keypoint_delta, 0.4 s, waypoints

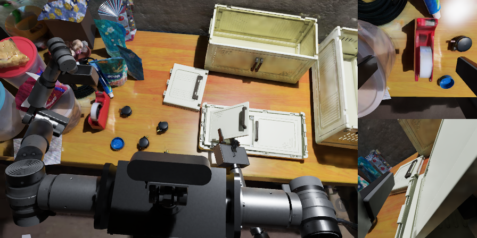R 223 1114 359, -15 16 98, 84 54 4, 52. L -387 1028 530, 1 100 -1, 100 -1 -8, 80. Camera 1236, 2 93 35, 100 -2 0

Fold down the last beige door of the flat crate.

R519508496510502503497505498
